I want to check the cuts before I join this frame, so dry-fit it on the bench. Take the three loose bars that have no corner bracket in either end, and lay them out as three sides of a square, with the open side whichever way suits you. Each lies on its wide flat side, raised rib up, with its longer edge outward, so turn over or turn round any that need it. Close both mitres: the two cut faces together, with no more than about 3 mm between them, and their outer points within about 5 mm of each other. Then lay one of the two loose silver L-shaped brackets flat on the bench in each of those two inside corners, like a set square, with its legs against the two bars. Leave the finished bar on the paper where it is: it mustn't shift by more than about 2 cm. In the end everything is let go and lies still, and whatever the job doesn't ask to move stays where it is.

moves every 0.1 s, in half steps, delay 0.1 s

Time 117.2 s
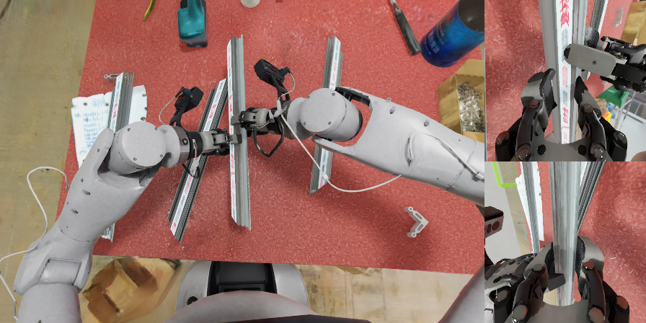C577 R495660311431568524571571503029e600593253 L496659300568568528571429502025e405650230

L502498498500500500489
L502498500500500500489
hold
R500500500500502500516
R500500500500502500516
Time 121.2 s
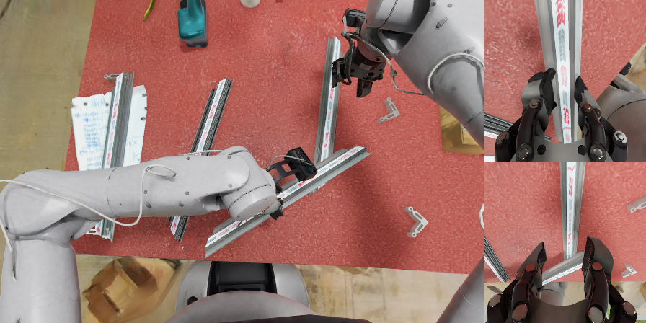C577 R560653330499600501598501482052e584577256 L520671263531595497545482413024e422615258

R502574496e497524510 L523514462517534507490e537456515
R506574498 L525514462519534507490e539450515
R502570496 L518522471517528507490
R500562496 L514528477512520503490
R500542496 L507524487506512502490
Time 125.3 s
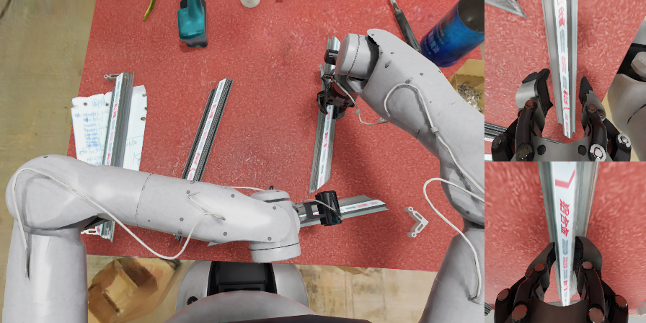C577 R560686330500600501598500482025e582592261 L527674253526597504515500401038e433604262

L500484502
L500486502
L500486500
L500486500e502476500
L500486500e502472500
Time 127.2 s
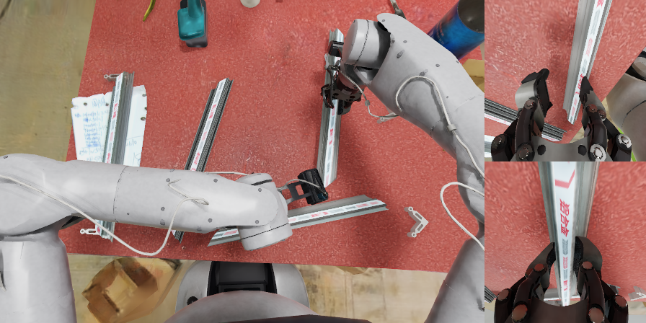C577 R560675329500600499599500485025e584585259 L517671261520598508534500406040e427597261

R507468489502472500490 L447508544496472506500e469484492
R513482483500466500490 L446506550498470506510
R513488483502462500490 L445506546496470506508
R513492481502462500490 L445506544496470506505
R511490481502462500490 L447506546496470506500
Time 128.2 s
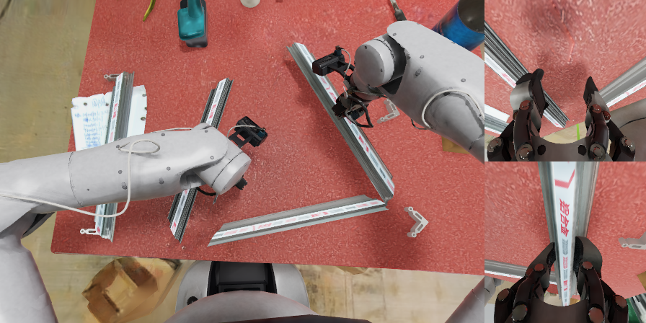C577 R564670319500600499588500548025e591577252 L491674282506600507576500435052e413595257

R511492487502462502490 L444506550496468504500
R511492487502462502490 L444506548494468504500
R511492489502462500490 L445508544494470504500
R511492489500462500490 L449508540494472502500
R511492491500462500490 L449508538492472503500
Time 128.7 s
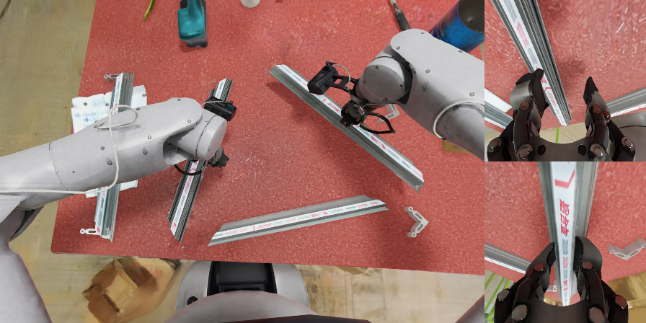C577 R566669315499600499565501576025e595575249 L478675294502600504590500457052e410593255

R511492491502462500490 L458508533494476502500e498490498
R509494491502462500490 L468506527496482502500e500486498
R510494493502462500490 L481502515500490502500
R510494495502462502490 L492500507
R508492495502462502490
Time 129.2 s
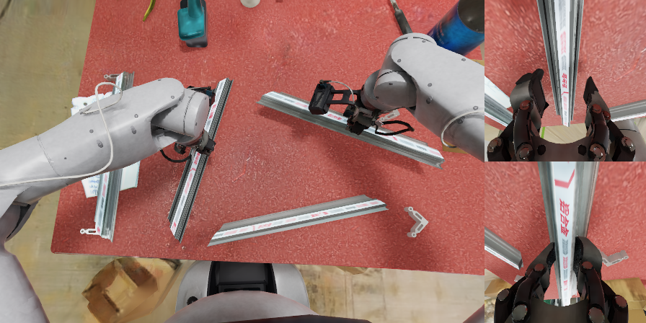C577 R568669312500600499534501594025e599575247 L471677299500600501596500471052e409592255

R508492497502462502490
R506492500502462500490e523518492 Le506482500
R508494499500462500490e523522492 Le506480500
R506496500500462502490
R506496500500462502490
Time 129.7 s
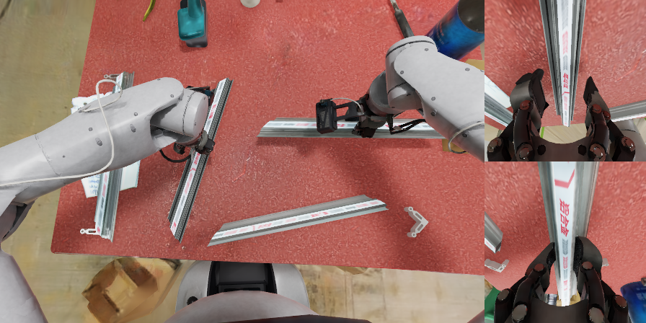C577 R570668310500600499499501600025e602577245 L470677300500600501596500472052e409590255

R506496502500462502490
R522490500502454494490e384390503
R534484503501450492490e422428498
R532484502499448492490e460462497
R526488504500452494490 Le506484500
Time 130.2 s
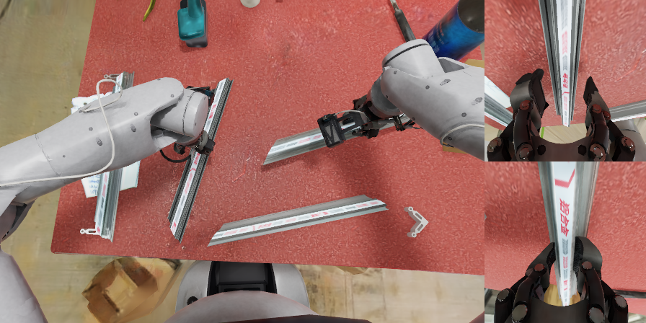C577 R571669310499600499461500592025e591566246 L470677300500600501596500471052e410590255

R515492507502460498490 Le506484500
R507496510502462502490e496498500
R505498512500462502490e478490504
R513494513502462498490
R511494515502462498490
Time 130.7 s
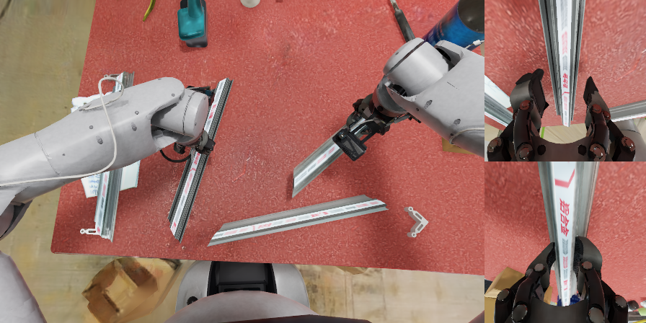C577 R573669312499600499430500572025e589565246 L470677300500600501596500471052e410588255

R511496513502462498490e473492508
R511498517502462498490e473494508
R515496517502462496490
R512496519502462498490
R511498517502462500490
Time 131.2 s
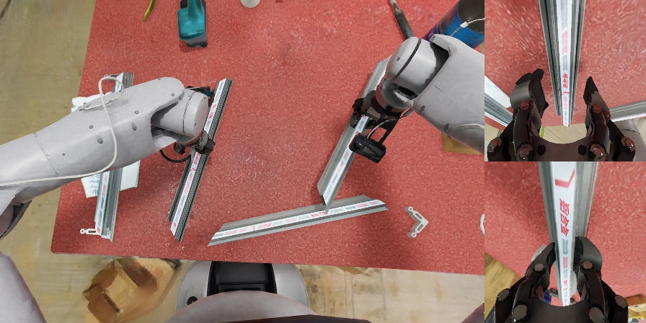C577 R575670314500600499411500546025e585564248 L470677300500600501596500471052e410588255

R512498519502462500490
R512498519502462498490 Le506488500
R510498521502462498490 Le506488500
R510500521502462498490
R512500521502462498490
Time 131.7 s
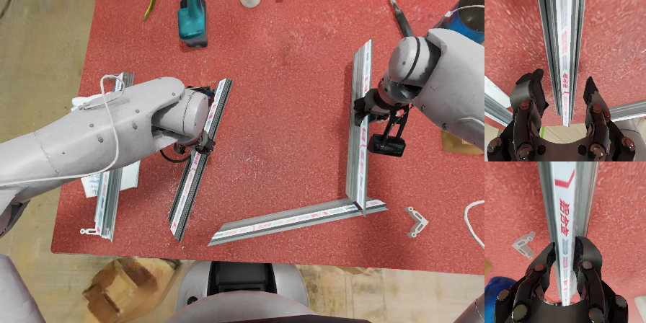C577 R577670317500600499401500512025e584567250 L470677300500600501596500471052e411587255

R512502519500464498490
R510504519502466500490
R507518517502474500490
R507530515502480498490
R505538510502490498490
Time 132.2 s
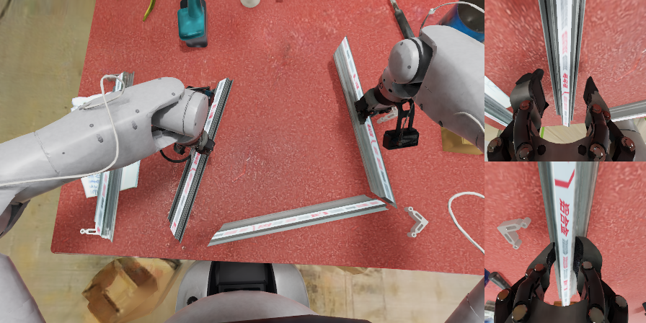C577 R579675321500600499402500481025e583571253 L470677299500600501596500472052e411587255

R500534506
R502528506
R503520508
R503512508
R501508508
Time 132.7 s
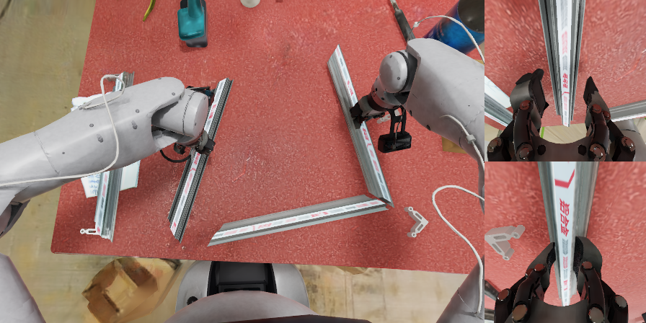C577 R579682321500600498402500480025e583575255 L470677300500600501596500471052e411587255

R501508508
R501506508
R501506508
R501506508
R501506508
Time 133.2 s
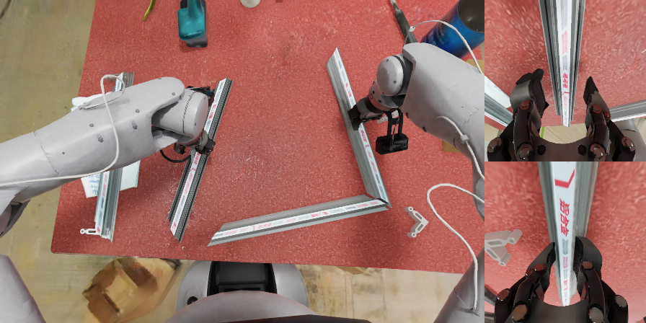C577 R579685321500600498402500480025e583577256 L470677300500600501596500471052e411587255

R501502508
R501498508
R501496508
R501494508
R500494506
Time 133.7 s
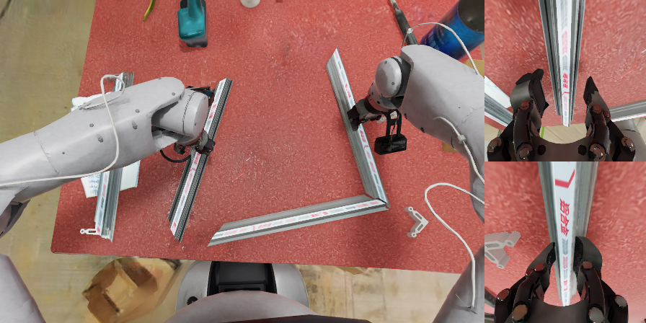C577 R579686321500600499402500480025e583577256 L470677300500600501596500471052e411587255

R500496504
R500496504
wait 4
R498502498
R496504494
R493506490
R493504490
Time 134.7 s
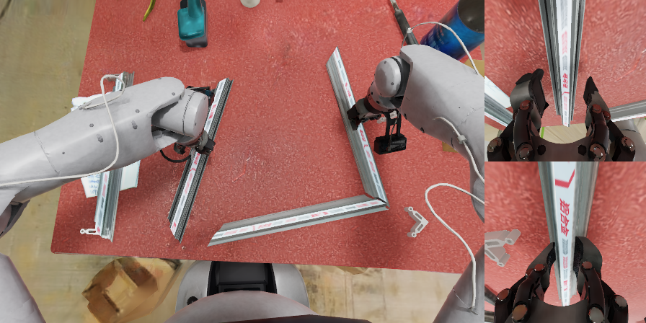C577 R579686321501600500402501480025e582577256 L470677300500600501596500471052e411587255

R498502494
hold
hold
hold
R500502498500500500514 L500516500
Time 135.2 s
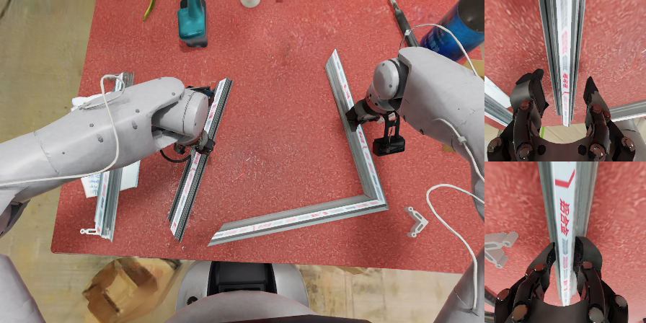C577 R578686320501600500402501480025e582576256 L470677300500600501596500471052e411587255

R500502500500500500514 L500530500
R500502500498500500511 L498540498
R500502498 L498540498
L498532498
R498500498 L500526498
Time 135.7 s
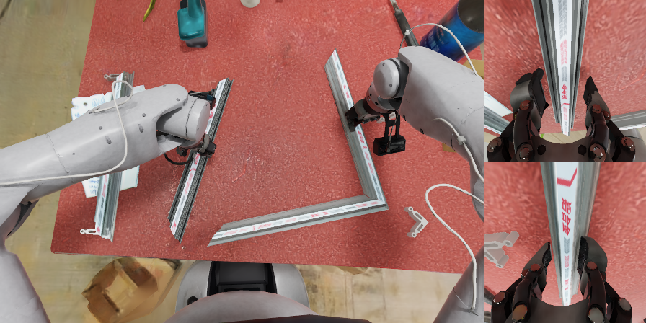C577 R578686320501600499402501480037e582576256 L471684299500600501596500471052e412590256

R500488500 L500514500498500500461
R500476500 L498508500498500500461
R500466500 L498504500500500500471
R500462500 L498504498500500500488
R502460500 L498504498500500500488
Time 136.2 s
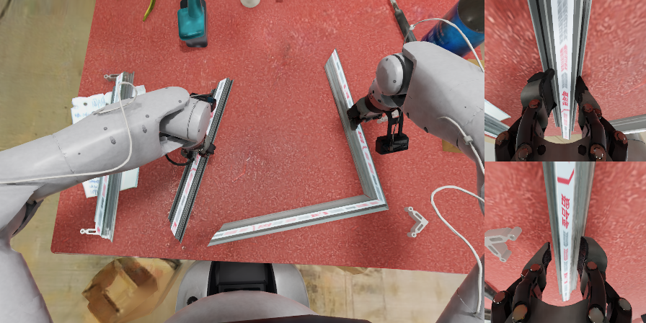C577 R578681320501600499402500480037e583574255 L471686300500600500596500471026e412592256

R502462502 L498504498500500500488
R502468500
R502476500
R502482500
R502484498
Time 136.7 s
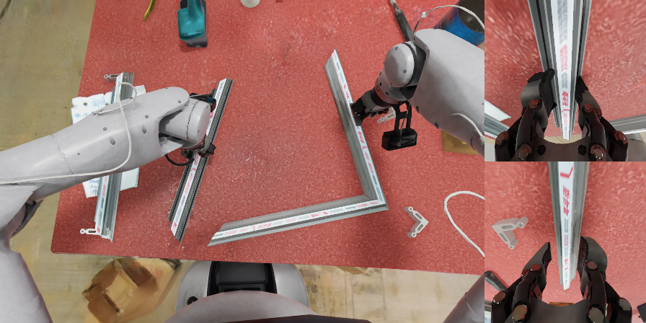C577 R578674320501600499402500479037e583570253 L471686300500600500596500471026e412592256

R502486498
R502488500
R502488500
R502488500
R502490500
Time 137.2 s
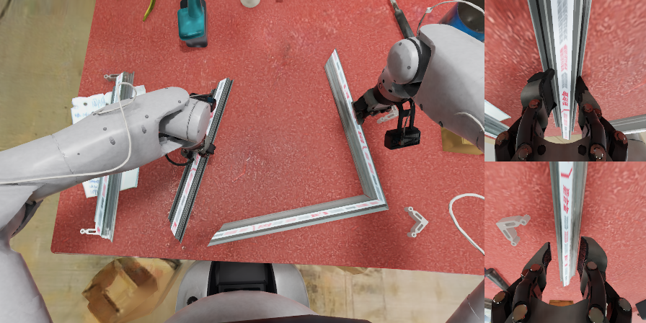C577 R578671320501600499402500480037e583569252 L471686300500600500596500471026e412592256

R502494500
hold
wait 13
R504502500500508500500 L498488498
R508502501500516500500 L498474498
R516506503500526500500 L500450500
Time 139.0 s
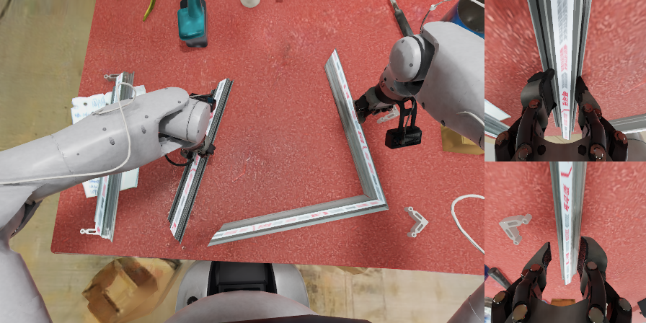C577 R578670320501600499401500485037e583569251 L470685299500600500596500471026e412590255

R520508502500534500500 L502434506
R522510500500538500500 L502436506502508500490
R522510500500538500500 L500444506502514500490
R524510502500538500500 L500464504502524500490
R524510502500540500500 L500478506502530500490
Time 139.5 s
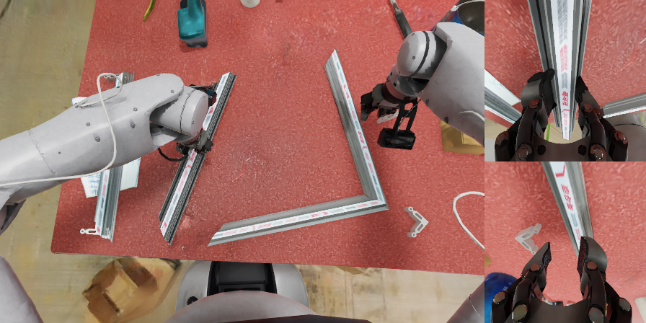C577 R583671321500600499401500514037e585570252 L471673299500600500593500463026e411585254

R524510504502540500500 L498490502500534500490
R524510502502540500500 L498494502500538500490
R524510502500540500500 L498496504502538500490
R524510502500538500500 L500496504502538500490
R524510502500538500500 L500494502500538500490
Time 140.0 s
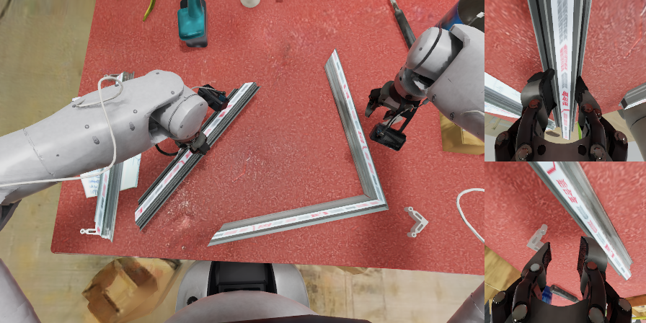C577 R589673322500600500414500551037e587572252 L471672299501600500573499432026e411583254

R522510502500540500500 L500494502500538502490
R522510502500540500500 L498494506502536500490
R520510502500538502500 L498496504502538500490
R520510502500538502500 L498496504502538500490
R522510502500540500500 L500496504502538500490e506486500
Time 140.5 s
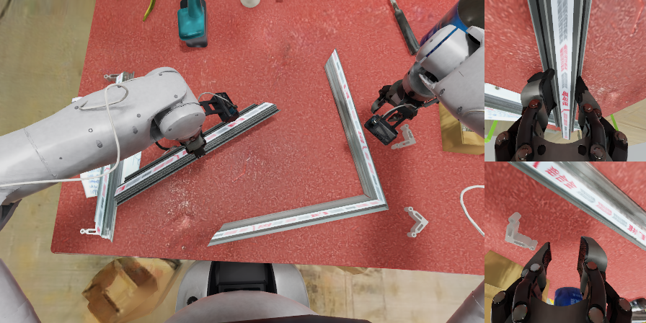C577 R594675322499600500437500578037e589575252 L470672299500600499545499411026e412582254

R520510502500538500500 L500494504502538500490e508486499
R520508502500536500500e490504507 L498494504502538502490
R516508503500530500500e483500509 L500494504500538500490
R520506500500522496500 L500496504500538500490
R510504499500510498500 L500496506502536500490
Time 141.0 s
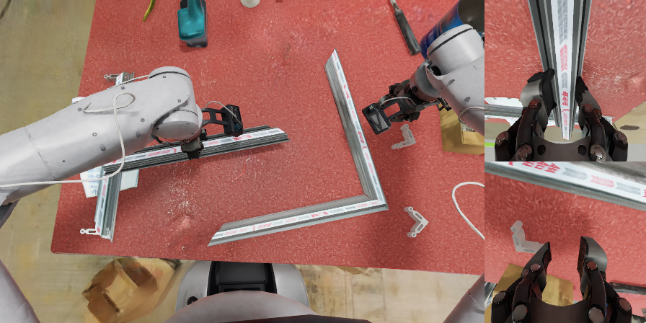C577 R598676323499600500460499592037e589576253 L470672299500600499514499401026e413581254

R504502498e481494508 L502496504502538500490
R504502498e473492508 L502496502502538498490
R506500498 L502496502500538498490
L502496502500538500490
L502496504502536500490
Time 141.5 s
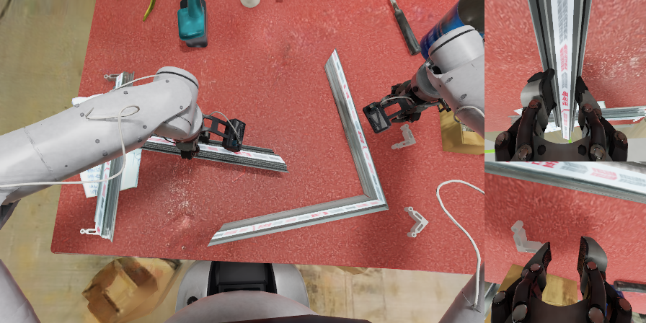C577 R599677323499600500463499593037e586576254 L470672299500600499476499403026e412581254

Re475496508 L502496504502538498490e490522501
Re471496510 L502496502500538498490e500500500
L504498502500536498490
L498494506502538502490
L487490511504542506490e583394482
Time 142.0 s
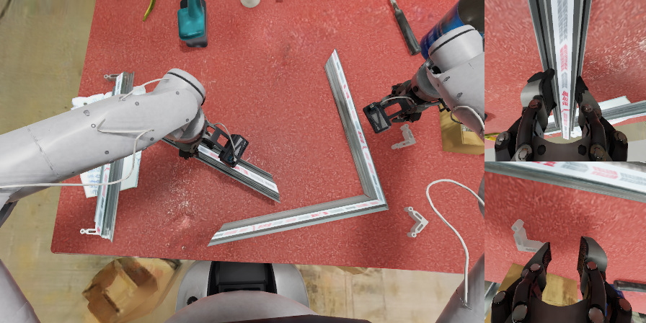C577 R599677323500600500463500593037e583575255 L473673298503600498446500416026e416577253

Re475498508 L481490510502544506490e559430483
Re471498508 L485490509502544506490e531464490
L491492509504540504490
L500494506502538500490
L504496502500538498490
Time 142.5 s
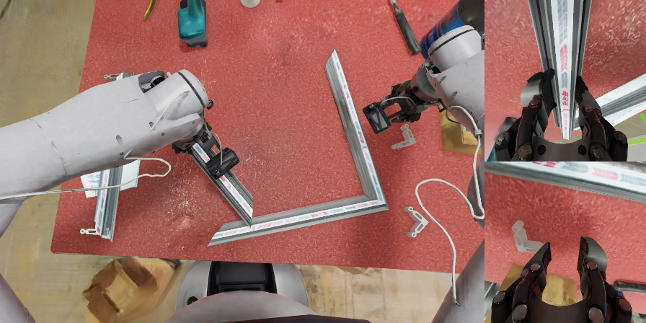C577 R599677323500600500463500593037e580575256 L470672299499600499418499443026e425566251

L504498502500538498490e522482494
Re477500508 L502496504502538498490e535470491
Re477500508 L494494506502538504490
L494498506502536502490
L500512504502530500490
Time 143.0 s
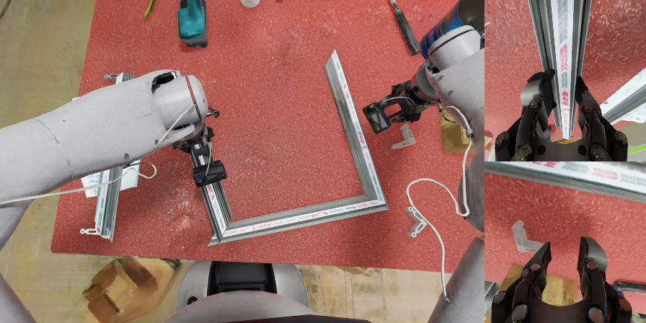C577 R599677323500600500463500593037e577575257 L471672299500600499403500474026e428564251

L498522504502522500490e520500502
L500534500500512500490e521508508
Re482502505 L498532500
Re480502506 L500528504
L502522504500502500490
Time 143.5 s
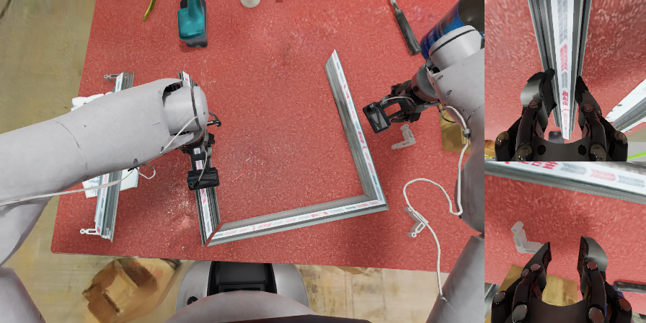C577 R598677323499600500463499593037e576575257 L470679299499600499401499484026e431565252

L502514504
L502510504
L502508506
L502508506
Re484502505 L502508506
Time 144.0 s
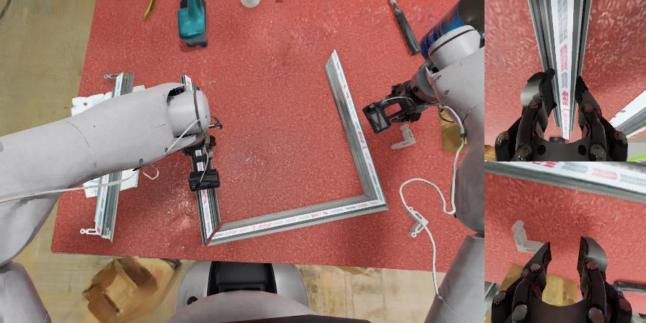C577 R599677323499600500463500593037e575575258 L470683299499600499401499484026e432568254

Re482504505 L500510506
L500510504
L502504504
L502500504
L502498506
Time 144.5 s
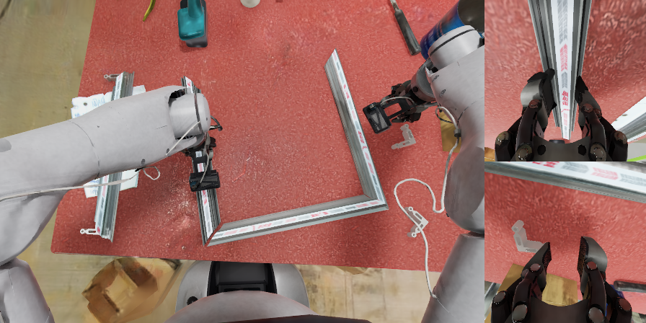C577 R599677323500600500463500593037e573575258 L470685299499600499401499484026e432569254

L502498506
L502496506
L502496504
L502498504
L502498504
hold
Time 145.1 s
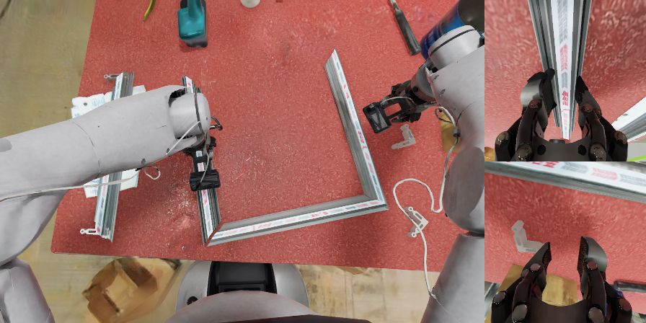C577 R599677323499600500463500593037e573575258 L470685299499600499401499484026e432569254

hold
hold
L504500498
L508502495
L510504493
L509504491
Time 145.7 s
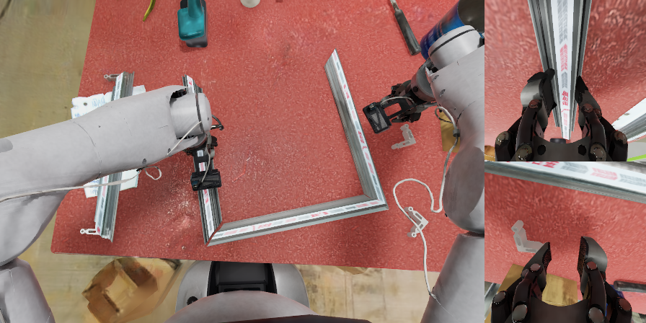C577 R599677323499600500463499593037e573575258 L471685299500600500401500485026e433569254

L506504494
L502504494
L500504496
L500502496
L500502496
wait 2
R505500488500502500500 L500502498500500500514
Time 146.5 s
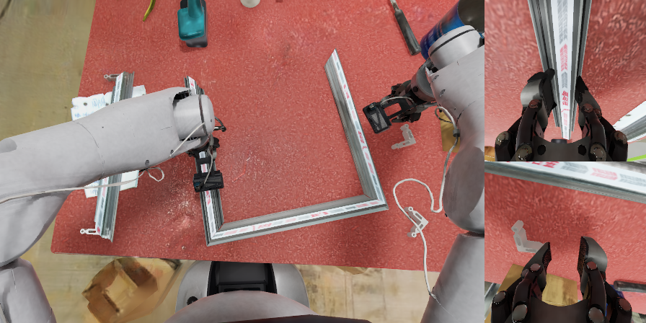C577 R599677323499600500463499593037e573574258 L472685299499600499401499484026e433570255

R510500473500506500500 L500500500500500500514
R521498454500510498500 L500500500500500500511
R526498442500512500500
R527498436500512500500
R529498436500512500500
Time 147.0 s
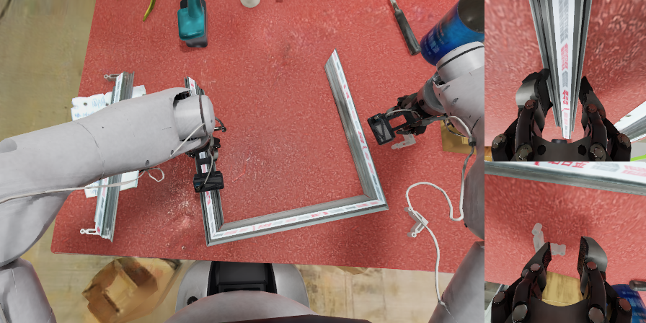C577 R602677314500600500469500595037e574569255 L472685299499600499401499485038e433569254

R522496448498510500500 L500488500
R519498458500510500500 L500476500
R508498479 L500466500
R505498490 L500462500
L500460502
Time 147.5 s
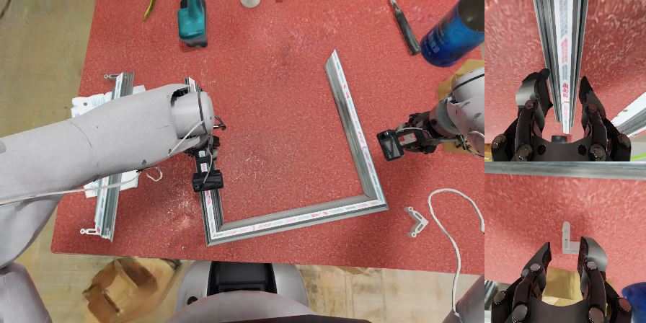C577 R606677304500600500475500597037e576563250 L472681298499600499401499484038e433567253

L500462502
L498468502
L500476500e509478487
L500480502e511480489
L498484500
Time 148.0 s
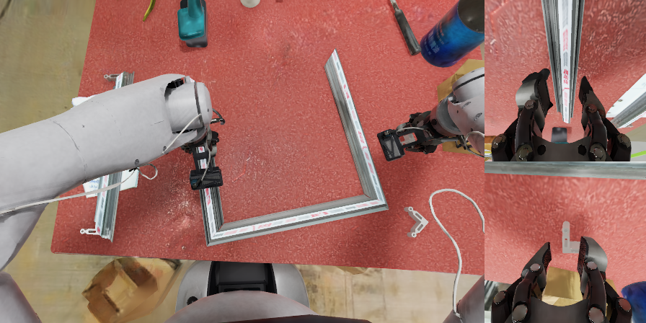C577 R606677304500600500475500597037e576563250 L472673298500600499401500484038e433562250

L498486500
L500488500
L500488500
L498488500
L498490500
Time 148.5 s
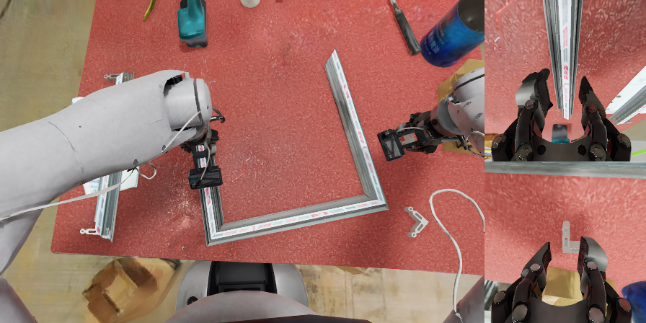C577 R606677304500600500476500597037e576563250 L472670298500600499401499485038e434560249

L498494500
hold
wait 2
R500516500
R500528500
R498526498
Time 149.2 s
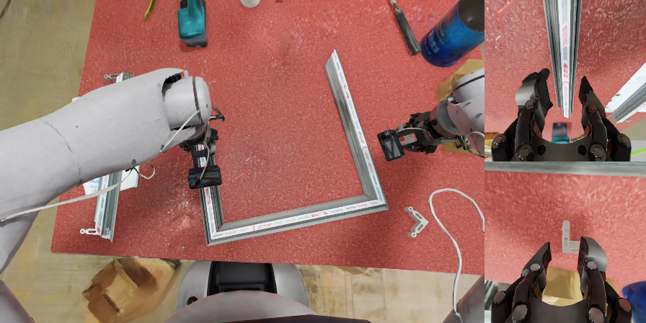C577 R607678304500600501476499597037e576564251 L472669298499600500401499485038e433559248

R496520500
R496518502
R494520502
R494516502
R496510502
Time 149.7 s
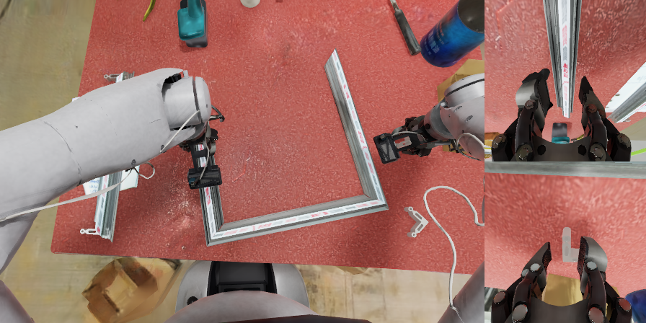C577 R607683303500600500476500597037e577567252 L472669298499600500401499485038e433559248

R496510502
R496512502
R496514500
R496512502
R496508502500500502463
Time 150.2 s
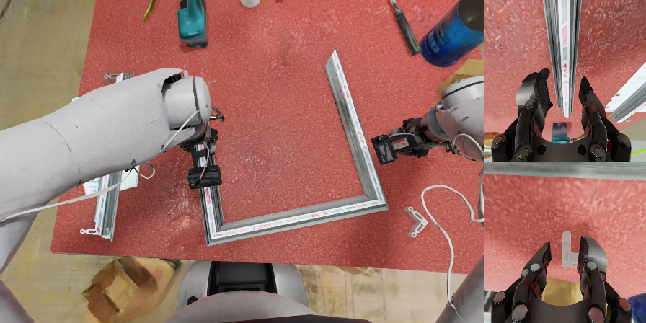C577 R607686303500600500476500597037e577568253 L472669298499600500401499485038e433559248

R496504502500500502463
R496502500500500502475
R494502500500500500489
R494500500500500500489
R496500500498498502488
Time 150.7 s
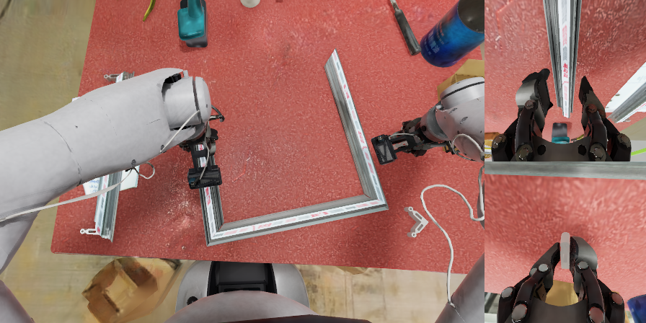C577 R607686304500600501476500597013e577569253 L472669298499600500401499485038e433559248

R496502500
hold
hold
hold
R498488500 L488498499
R498474500 L476496496
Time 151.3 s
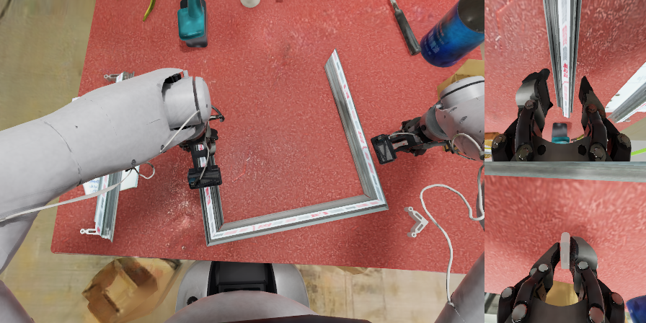C577 R607686304499600500475500597013e577568253 L472669298499600500401499485038e433559248

R498456498 L459494493
R498444498 L449492490
R489450491 L441490489
R481458483502502498490 L439488487
R465476469 L439488487
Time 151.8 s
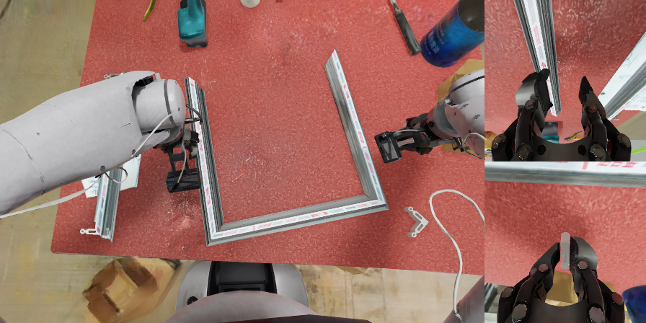C577 R604677302499600500475500597013e575562249 L460667296499600500401499485038e426556244

R457486463 L439488489
R451492458e486464469 L437490489
R449494460500500498490e488466469 L437490487e452494474
R447494458 L439488487e452496472
R447494458500502500490 L441488487
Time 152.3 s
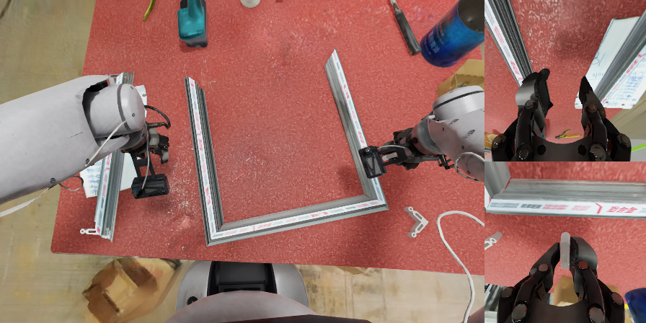C577 R591676291500600499477501597013e570553243 L443664293499600499401499485038e415553237

R449494460 L443490488
R449494460 L443490488
R451496458 L453492492
R451496458 L463492495
R451496458502500500490e484478471 L482496497
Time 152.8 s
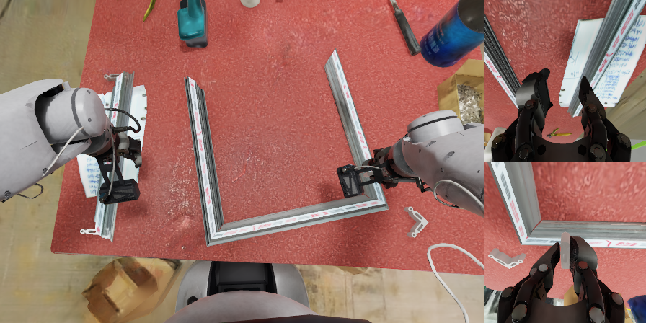C577 R579675281499600499479500598013e564548238 L431662290499600499401499485038e408552232

R449496460e486478469 L496498498
R468496476
R477504482500500500490
R477512482
R481512483
